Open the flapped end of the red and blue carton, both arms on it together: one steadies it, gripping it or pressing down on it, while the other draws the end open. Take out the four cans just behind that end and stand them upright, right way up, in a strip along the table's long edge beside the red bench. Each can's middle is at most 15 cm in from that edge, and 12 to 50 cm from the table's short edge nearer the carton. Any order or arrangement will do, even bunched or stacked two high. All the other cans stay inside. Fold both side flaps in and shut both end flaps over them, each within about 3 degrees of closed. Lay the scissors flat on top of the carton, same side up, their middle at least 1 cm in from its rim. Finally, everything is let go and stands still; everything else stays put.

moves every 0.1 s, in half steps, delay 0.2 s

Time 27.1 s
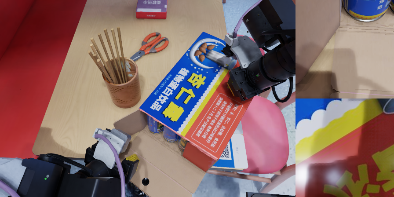C559 R550609322485594532592501540000 L482633289545563563584494446053

R500504500 L579470469512528477500
R500504500 L586462472516530476500
R500504500 L593456477520532474500
R500504500 L601454481526534473500
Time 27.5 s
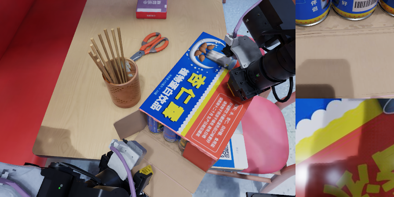C559 R550609322485594532592501540000 L491634285557558558574493433053

R500504500 L606448485529534471500
R500504500 L605434495530530465500
R500504500 L604426503533528462500
R500504500 L599418510530524456500
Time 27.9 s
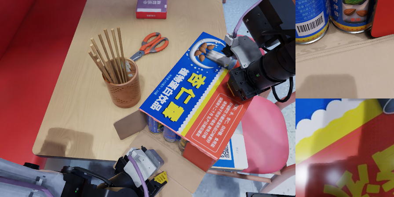C559 R550609322485594532592501540000 L501635282566552554564498423053

R500504500 L594416513527522456500
R500504500 L581418522520516460500
R500504500 L572424527513512467500
R500504500 L558434514509508472500
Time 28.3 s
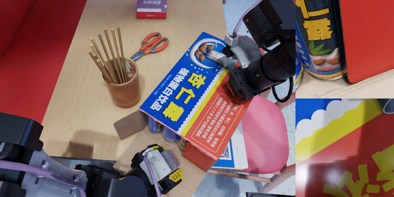C559 R550609322485594532592501540000 L513634285576539551554504416053

R500504500 L544448499506506480500
R500504500 L539462484505506485500
R500504500 L540466478504504488500
R500504500 L546468475504504488500
